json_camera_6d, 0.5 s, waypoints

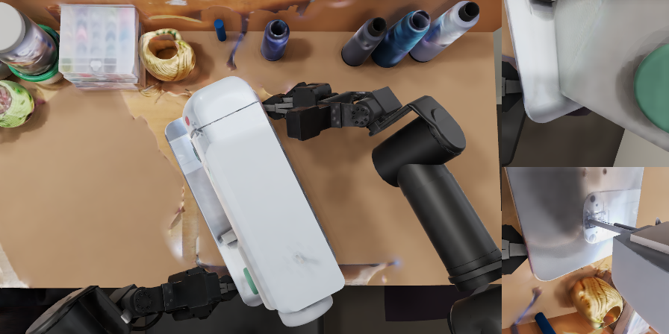R 36 -115 806, -75 -12 65, -11 -95 -30, 0. L -34 224 791, 72 6 69, 19 94 -29, 0. Camera 854, 4 -6 -100
{"right": {"position": [0.036, -0.115, 0.806], "rotation": [-0.651, 0.296, -0.699, -0.111, -0.948, -0.299], "gripper": 0.000}, "left": {"position": [-0.034, 0.224, 0.791], "rotation": [0.666, -0.342, -0.663, 0.194, 0.938, -0.289], "gripper": 0.000}}

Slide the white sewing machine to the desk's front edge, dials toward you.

{"right": {"position": [-0.019, -0.119, 0.790], "rotation": [-0.548, 0.428, -0.719, -0.206, -0.902, -0.380], "gripper": 0.000}, "left": {"position": [0.019, 0.223, 0.769], "rotation": [0.553, -0.432, -0.713, 0.249, 0.902, -0.353], "gripper": 0.000}}
